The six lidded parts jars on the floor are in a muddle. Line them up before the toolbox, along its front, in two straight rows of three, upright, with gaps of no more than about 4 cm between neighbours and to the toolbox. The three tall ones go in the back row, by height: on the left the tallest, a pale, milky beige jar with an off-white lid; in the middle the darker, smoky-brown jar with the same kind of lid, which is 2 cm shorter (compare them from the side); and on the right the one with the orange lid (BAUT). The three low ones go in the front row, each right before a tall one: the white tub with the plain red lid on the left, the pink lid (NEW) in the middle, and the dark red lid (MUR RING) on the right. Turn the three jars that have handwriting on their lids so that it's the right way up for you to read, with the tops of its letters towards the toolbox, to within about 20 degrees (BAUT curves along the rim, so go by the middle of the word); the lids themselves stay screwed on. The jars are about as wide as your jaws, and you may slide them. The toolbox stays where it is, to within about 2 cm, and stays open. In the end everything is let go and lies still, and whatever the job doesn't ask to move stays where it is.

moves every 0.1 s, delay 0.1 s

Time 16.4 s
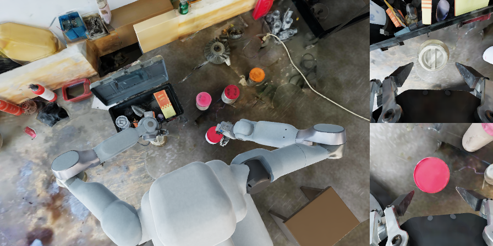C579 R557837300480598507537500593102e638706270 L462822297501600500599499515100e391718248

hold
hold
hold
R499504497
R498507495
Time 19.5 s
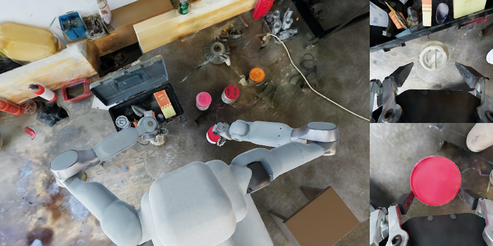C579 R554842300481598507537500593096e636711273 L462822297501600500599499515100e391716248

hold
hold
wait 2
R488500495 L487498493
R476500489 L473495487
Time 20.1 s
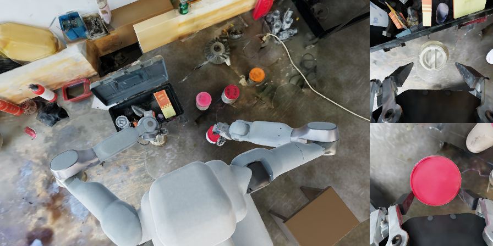C579 R553842300482598508537500593096e635712274 L461822296502600500599498515100e389715246

R472499487 L471495487
R471499486 L474495488
R469500485 L472495487e485483479
R463499482 L467495485e485481476
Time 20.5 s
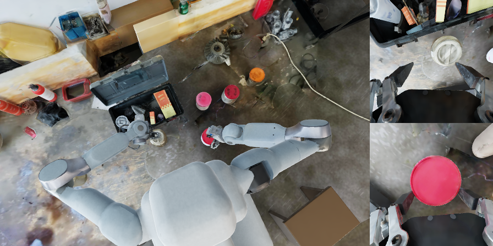C579 R542842294481598508538500592096e631717279 L449820290502600500599498515100e383711237

R475499488 L479496491
R476500489 L479497490
R472501487 L475495488
R463499482 L466495485
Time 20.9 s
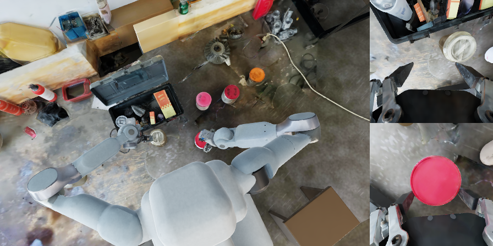C579 R531842289481598508538500592096e624723288 L438818286501600500599499515100e378705229

R475498488 L480497491e494485487
R476499490 L479497490e494484487
R472501487e474519516 L473496488
R463500482 L466496485
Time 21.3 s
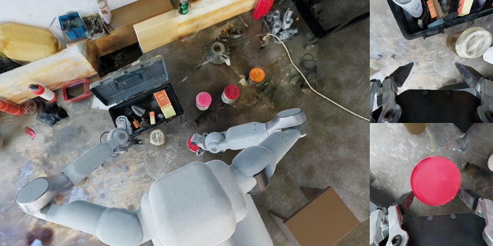C579 R520842284481598507538500593096e616730293 L428817281501600500599499515100e375700220

R476500489 L479497490
R477500489 L479497490e497486486
R473501487e469517514 L474497488e497484482
R463500482e462520515 L465497485
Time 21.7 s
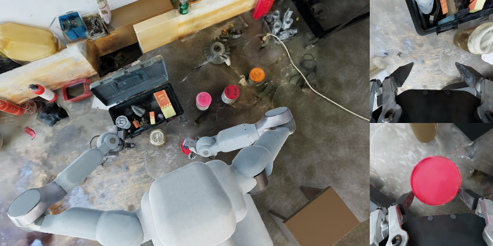C579 R509842278481598507538501592096e606738297 L418816277502600500599498515100e373695211

R476500491 L477498490
R478500491 L478499490
R473501488e466514510 L473498488e499472494
R463500481e457516512 L463498484e500466494
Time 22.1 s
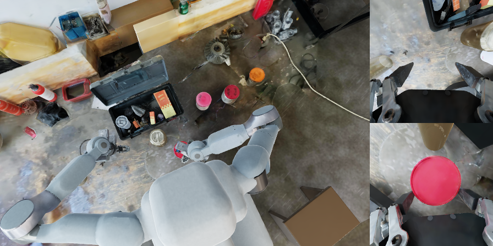C579 R498842273481598507538501592095e595744301 L409815272503600500599497514100e372690205

R476500491 L473498490
R478501492 L473499489
R473501488e462509507 L471499487
R463499481e453510508 L464499484e503477494
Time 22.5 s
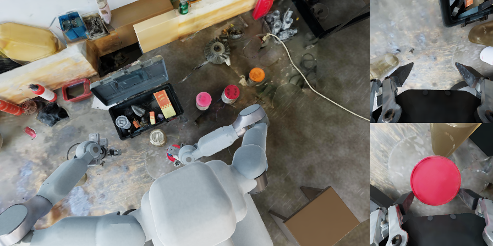C579 R488842268481598507538501592095e582748303 L398815267502600501599498514100e373681202

R475500491 L475499489e502481501
R477501494 L473499490
R472501491e460503505 L470499488
R462499485e451502505 L464500484e503487493
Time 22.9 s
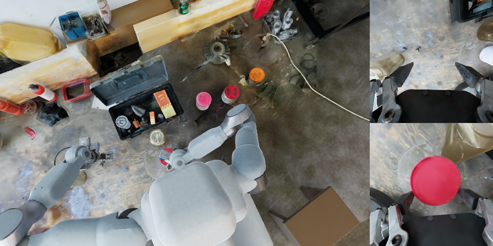C579 R477842263481598506538501593095e568751305 L388814263502600501599498514100e373675199

R474499494 L475500489e503485503
R476501496 L473500489
R470502493e460497501 L470500488
R461499489e452496500 L464501484e502493495
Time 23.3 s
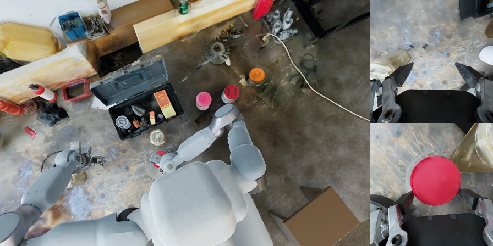C579 R466842259481598506538501593095e554752305 L377814258502600500599498514100e374671197

R473499497 L475501490e502488507
R479501498 L473500489
R477502495 L469501486
R470500491e467496495 L462502483e502491506
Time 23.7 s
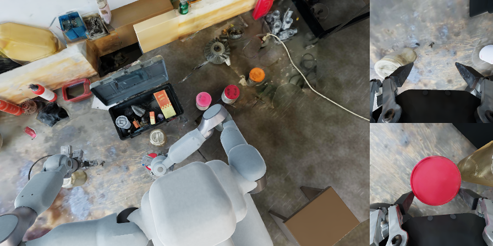C579 R455842257481598507537500593095e542751305 L367815253502600500599498514100e375668197

R481500495e476493500 L475501489e502486516
R490503501 L474500488
R494507501 L470502486
R491508497 L461503483
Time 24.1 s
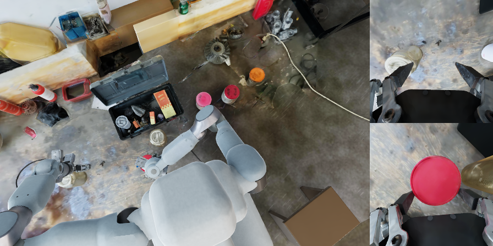C579 R450844256481598507537500593095e536750304 L357816249502600501599498514100e375666199

R493505497 L475502488e500498508
R498505499 L476502488e500499508
R499506499 L471503485
R499508498e495499499 L462504481
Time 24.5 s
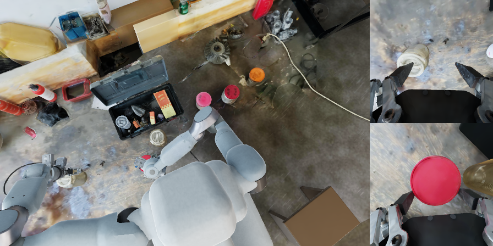C579 R449846256481598507537500593095e534750303 L346816245502600501599498514100e375666201

R498505498e495499499 L476503487
R498503500 L475502488
R497503500 L472503487
R498502499 L474502488e498511495
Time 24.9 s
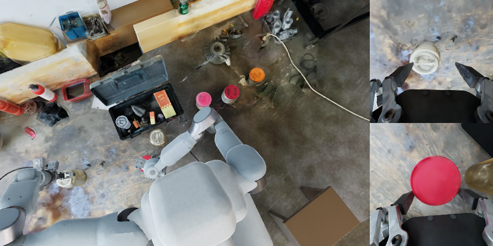C579 R449848256481598507537500593095e534750303 L336817240502600501599498515100e375669201

R498500498500499500514 L488501494e499507493
R498500498500499500507 L497501500
R498500498500499500506
hold
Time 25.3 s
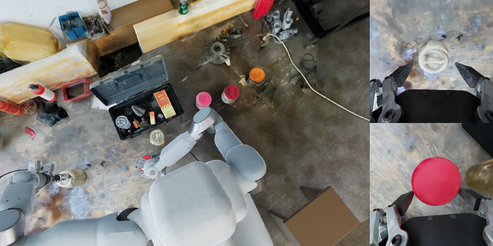C579 R448848255481598507537500593101e533750302 L333818238501600500599499515100e374671200

hold
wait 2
R503496499
R507493498
R506486498
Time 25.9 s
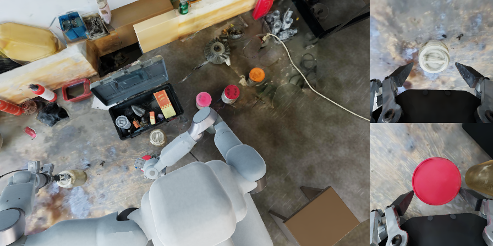C579 R449847255481598507536500593101e533750303 L333818238501600500599499515100e374671200

R503482499
R500482501
R500486501
R501489502
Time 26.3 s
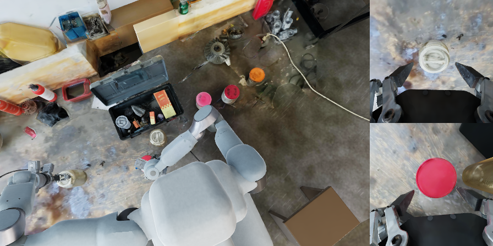C579 R450841254481598507536500593101e534749304 L333818238501600500599499515100e374671200

R501490501
R501492502
R501492501e496492506
R501492502e495491507
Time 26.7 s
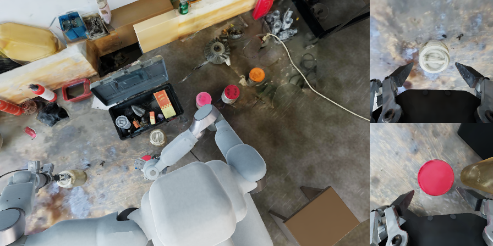C579 R450837254481598507537501593101e534748305 L333818238501600500599499515100e374671200

R500493502 Le500502495
R501496500 Le500502495
hold
hold
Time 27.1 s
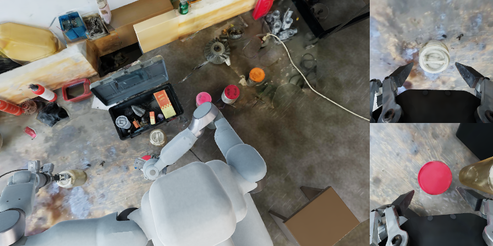C579 R450835255481598507536500593101e533746307 L333818238501600500599499515100e374672199

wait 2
L501505497
L501511496
L501514496
L500514498
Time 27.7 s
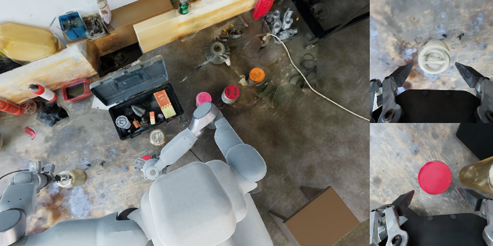C579 R450835255481598507536500593101e533746307 L333821237501600500599499515100e374673200

L499513500
L499512501
L500508501
L500504501
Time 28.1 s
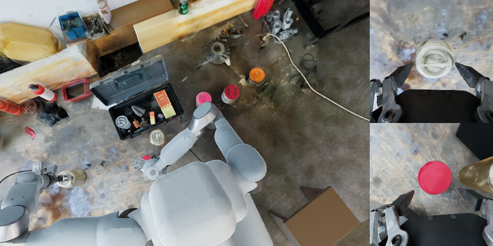C579 R450835255481598507537500593101e533746307 L333826237501600500599499515100e373676202

L500501501500500501491
L499499502500500501491
L501497502500500500477
L500496501500500500482
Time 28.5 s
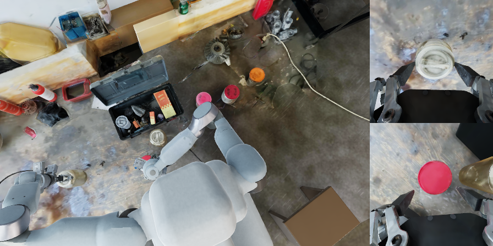C579 R450835255481598507537500593101e533746307 L333826237501600500599499515088e373676202

L500496501500501500478
L500496501500501500479
L500494501500500500479
L500492501
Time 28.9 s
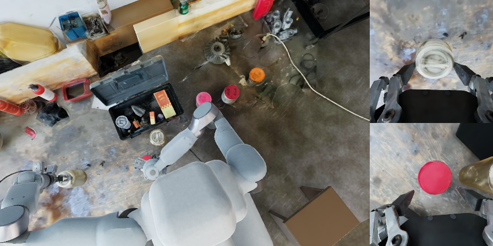C579 R450835255481598507537500593101e533746307 L333824237501600499599499515088e373675201

L499486502
L499481502
L499487503
L500495503
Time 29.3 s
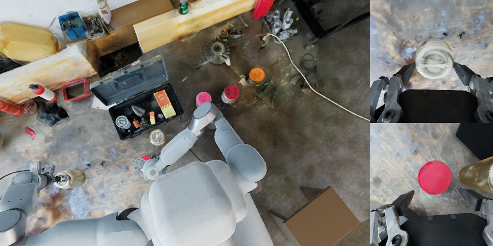C579 R450835255481598507537500593101e533746307 L333819237501600500599499515088e374672199

hold
hold
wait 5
R512499508500498500500 L511500505
R525497516500496499500 L521500510
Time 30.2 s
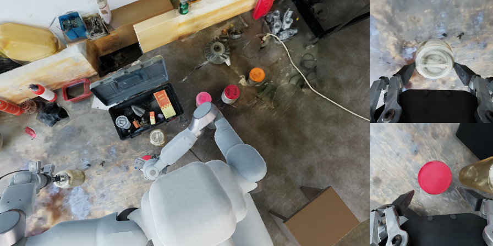C579 R452835255481598507536501593101e535745309 L334819237500600499599500515088e374672198

R530497520500495498500 L528500512
R528495517499494498500 L530500513
R529495518500493498500e518473523 L533500514
R530495520500493499500e517469524 L537500515
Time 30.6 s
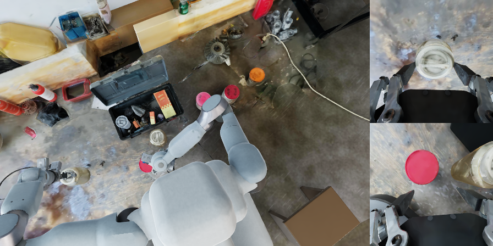C579 R464834263483598504529501596101e544739315 L345819242500600499599500515088e374670197

R521496515500495499500 L527500512
R521497517500496498500 L527500512e501493510
R524496518500494498500 L529500513e501491514
R529496526501494498500e515463519 L535500515
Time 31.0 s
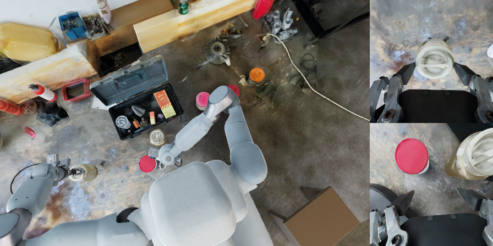C579 R474832270485599503522500598101e550728322 L356819247500600500599500516088e375669198

R520497516500496499500e502463517 L526500510
R520496520501495499500 L526500510
R525497522500494498500 L529501511e502492519
R529497526500494497500e516465511 L536501514e503490525
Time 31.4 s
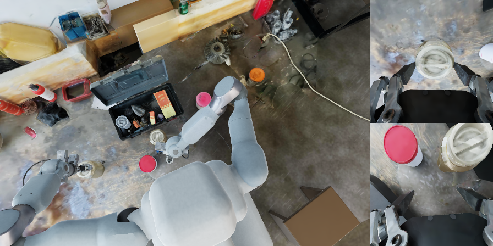C579 R483831278486599501514500599101e555716328 L366819251500600500599500516088e375667202

R520497518500496498500e502467509 L526501508
R520497520501496499500 L526502507
R525497522501494498500 L530501512
R530497526501494497500e512466505 L537500516e504494525
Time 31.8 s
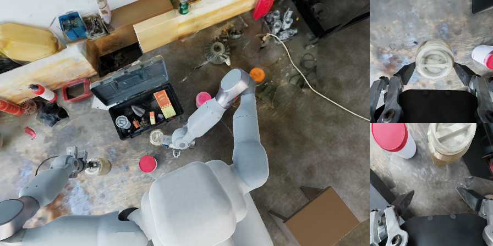C579 R492830286489599501507500600101e560705331 L377819256500600500599500516088e376665209

R519497518500496499500e499467505 L527501510e505493524
R521498521501496498500 L525501508
R526498522501494498500 L529502509
R530497526500494497500 L537501514
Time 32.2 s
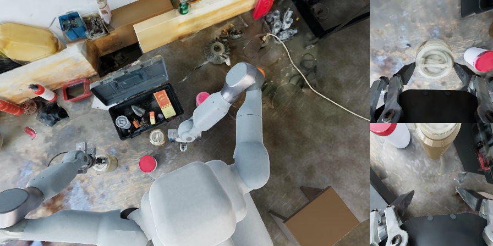C579 R501829294490600500500500600101e563693332 L388819260500600500599500516088e378663217

R522498518500496498500e496470501 L527501509e505497521
R520498521501496498500e489468501 L526501509e506497522
R526498524501494497500 L529501510
R530498529501495497500 L536501512
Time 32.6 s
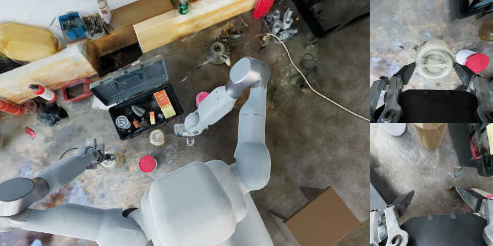C579 R510828301493600499492501600101e565683331 L398819265500600500599500516088e379663225

R521498520501497498500e495476498 L527501509
R520498520501496499500e489475498 L526501509
R525498523501494498500 L529501512
R532499529502495497500 L536501515
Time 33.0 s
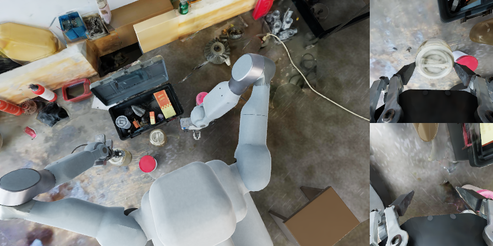C579 R519827309495600499486501599101e565674330 L409819269500600500599500516088e381664232

R521499521501496498500 L526501510
R521499520501496498500e496485497 L525501511
R524498523501495498500e496484497 L527501515
R531498528501494497500 L533501520e507511520
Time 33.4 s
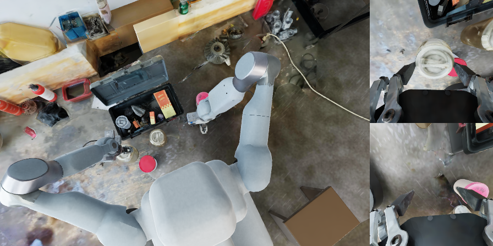C579 R528826317497600499479500598101e566669329 L420819274500600499599500515088e384666240

R522499521501496498500 L523501513e503510512
R522499522501497498500 L520502511
R524499523500495498500 L520502511
R530499529502495497500 L524501514
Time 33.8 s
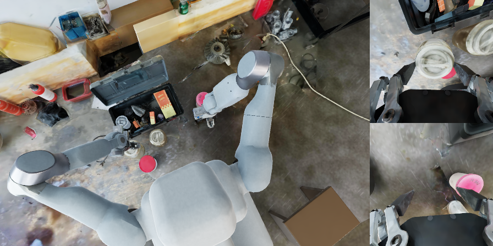C579 R537826325499600499472501596101e568665328 L428819280500600499599500515088e387669246

R522499521502496498500 L517501509
R522499519501496498500e510498498 L510504505e499511502
R525499523500495498500e513498497 L506508503e497514500
R529499528501495498500 L508509503
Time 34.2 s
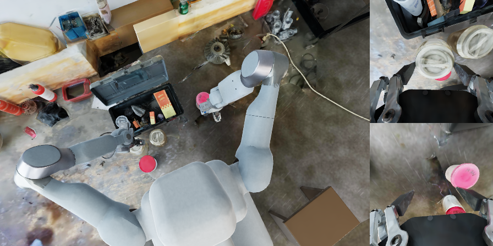C579 R547825333502600500465501594101e570663327 L433820283500600500599500515088e388672250

R521499522502497499500 L505506502
R522499520501497498500 L503506501
R525500522501495498500 L502507500
R530499529502494498500e517503497 L502508500
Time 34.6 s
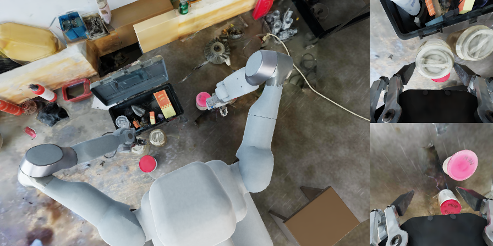C579 R555825342504600502459500591101e574663326 L434823283500600500599500515088e388675251

R523500520501496498500e519504497 L502506500e497510497
R520500520501497498500 L502505500e496509496
R521500523501495499500 L502504499
R530500527502494498500e517506497 L501503499
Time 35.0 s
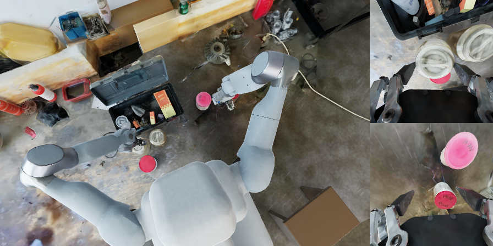C579 R564825350505600503452500588101e579664325 L435825283501600500599500515088e388678251

R525501519501496498500e518507497 L501502500
R520501519501497499500 L501502500500500499514
R521500523501495499500 L501501500500500499514
R530500527501495497500 L501501499500500500512
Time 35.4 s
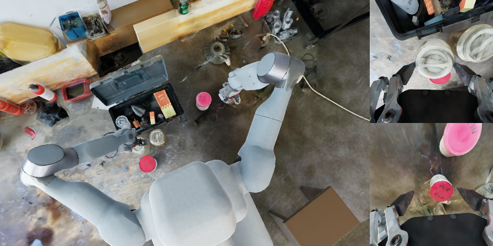C579 R573825358506600505446499584101e584666324 L435825283501600500599499514096e388678250

R524501518501497497500e517509497 L501501499500500500505
R523501519502496498500e521510495 L502501499e497505497
R523502522501495499500 L501501499e497505496
R527501528501494498500
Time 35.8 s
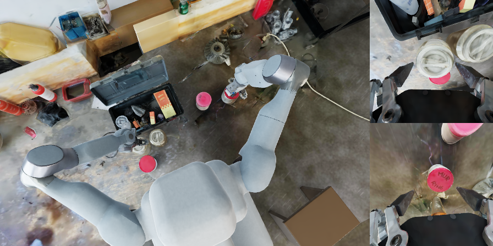C579 R583825366509599506441500580101e589669323 L435825283501600500599499515100e387679250

R521501520502496498500e511509498
R524501519502497498500e514510497 L500498500
R524502521501496499500 L500496500
R528500528502494498500 L500494500
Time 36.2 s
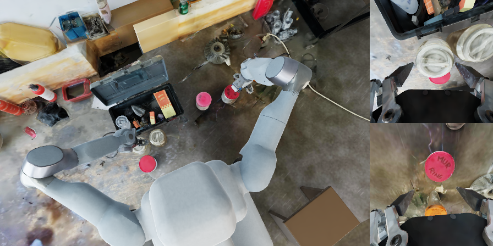C579 R593825374510599508435500576101e591672323 L435825283501600500599499514100e387679249

R521500520501496499500 L499495500
R523501519501497498500e507512499 L500489501
R527502522501495498500e508515499 L500483501
R529502526502495499500 L500479502e492493485
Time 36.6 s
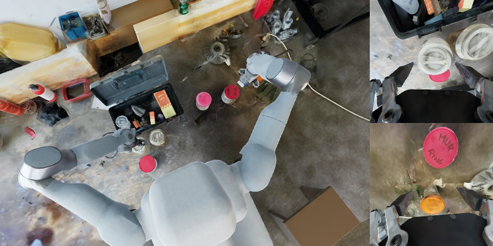C579 R602826382511599510430500571101e593677323 L435821283501600499599499514100e386677248

R521501521502496499500 L500485501e492498486
R522501520502496498500 L501493501
R524501522502495498500 L501498501
R526501523502495498500
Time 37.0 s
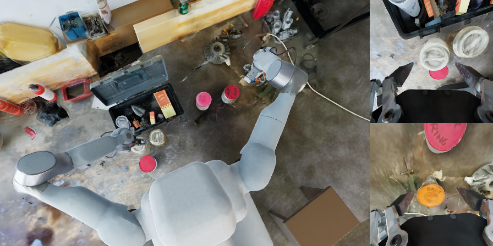C579 R611826390511598513425499567101e593682324 L435817283501600500599499514100e385676245

R521501520501496498500
R512500512
R509500511501498499500e503509499
R508501510501497499500e503510499
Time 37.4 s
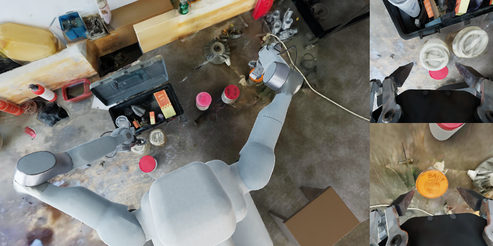C579 R617826395512598515423500563101e593687324 L435817283501600500599499514100e384676244

R511501510 Le497505496
R509501508501498500500 Le497505495
R507500508
R506500506500498499500
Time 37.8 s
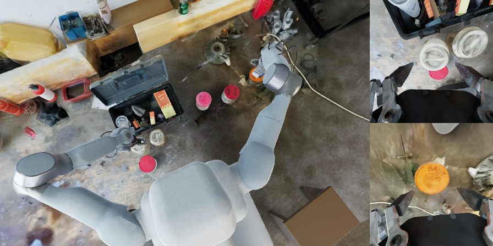C579 R620827398512598516421499561101e593691324 L435817283501600500599499515100e384677244

R506501506
R505501506
R504501506501499500500
R502500504
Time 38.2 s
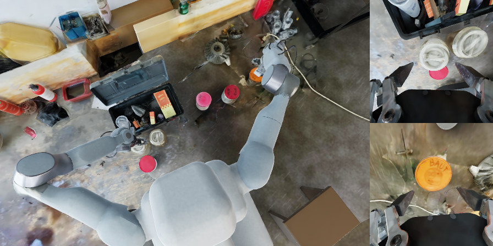C579 R623827400512598517420499560101e593693324 L435817283501600500599499514100e384677244

hold
hold
hold
R501506498
R501511496
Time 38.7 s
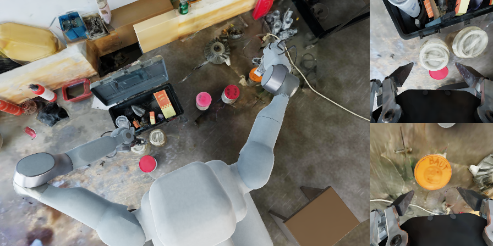C579 R623827401512598517420499560101e593694324 L435817283501600500599499514100e384677244

R501513496
R500512500
R499515502
R499518501
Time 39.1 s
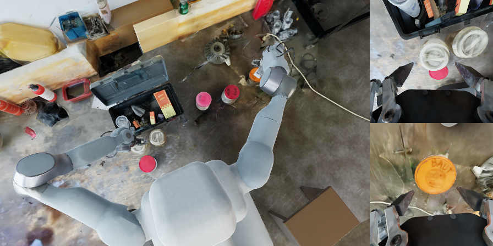C579 R624832400512598517420499560101e592698324 L435817283501600500599499514100e384677244

R496513494
R493507490
R493502492
R497501496
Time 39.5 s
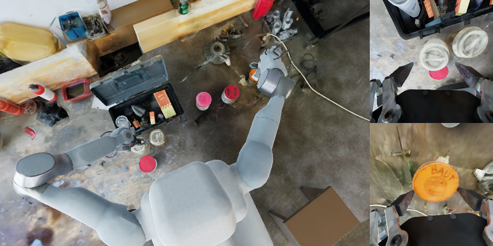C579 R621836397512598517420499560101e591700324 L435817283501600500599499514100e384677244

R501500499500500499470
R502500500500500499470
R501500500500500499477e505500498
R501500500500500499477e505500498
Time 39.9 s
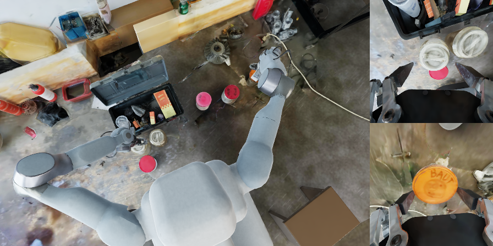C579 R621836397513598517420500559095e591699324 L435817283501600500599499514100e384677244

R501500500500500500477
R501496500
R501493500
R500483501
